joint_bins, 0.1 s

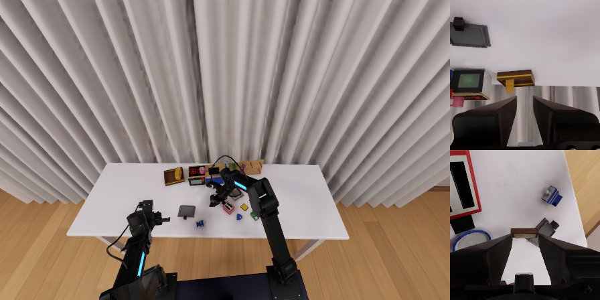R joints 24 133 93 -45 -37 -17, 357 34 70, -20 59 -78, -62 54 57, 33. L joints 20 59 18 1 14 13, 285 312 154, 77 2 -64, -2 100 1, 18. Camera -112 -5 1016, 68 -4 -73, -6 -100 0

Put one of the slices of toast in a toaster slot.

127 128 129 123 130 139 60 128 128 128 128 128 128 52
